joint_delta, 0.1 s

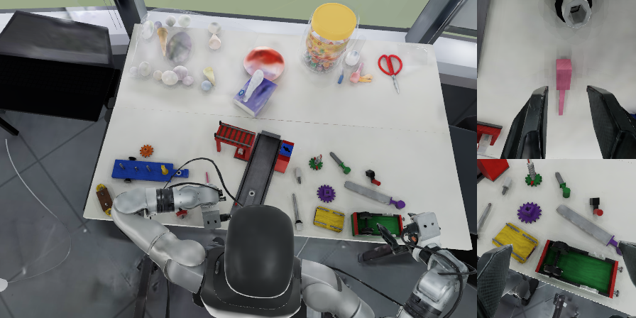R joints 40 -61 -74 -9 42 43 73, 166 -360 185, 73 31 -61, 38 -92 -1, 86. L joints -68 72 -75 -39 32 1 -76, 223 134 47, 24 7 -97, -25 97 1, 30. Camera -41 37 993, 39 2 -92, 9 -100 2

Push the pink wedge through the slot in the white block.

L499498499503502500500501
